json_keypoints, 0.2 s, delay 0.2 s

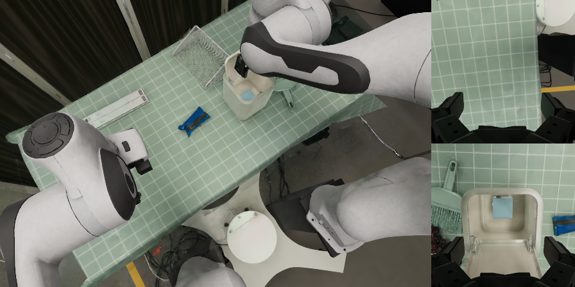R 467 -189 264, -1 0 -100, -13 99 0, 85. L 322 259 304, -4 0 -100, -100 0 4, 85. Camera 141 113 964, 24 -12 -96, -47 -89 0
{"right": {"points": [468.7, -189.7, 383.6, 474.2, -241.4, 263.4, 460.5, -137.3, 263.9]}, "left": {"points": [327.6, 258.1, 424.3, 269.8, 258.7, 306.8, 374.7, 258.3, 302.1]}}

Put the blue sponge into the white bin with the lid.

{"done": true}
